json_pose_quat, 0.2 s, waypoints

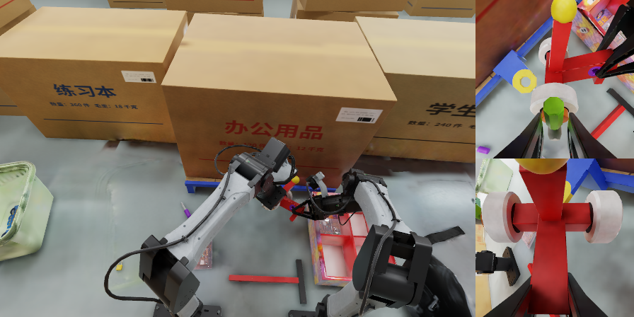R 293 -126 166, 9 82 -56, 53 -52 -67, 28. L 301 -29 239, 29 -29 -91, -71 -70 0, 26. Camera -57 55 863, 62 2 -79, 5 -100 1
{"right": {"position": [0.293, -0.126, 0.166], "rotation": [0.437, -0.855, -0.224, -0.167], "gripper": 0.028}, "left": {"position": [0.301, -0.029, 0.239], "rotation": [0.079, 0.902, -0.377, 0.196], "gripper": 0.026}}

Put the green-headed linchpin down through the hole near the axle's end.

{"right": {"gripper": 0.000}, "left": {"position": [0.304, -0.026, 0.266], "rotation": [0.076, 0.908, -0.368, 0.186]}}
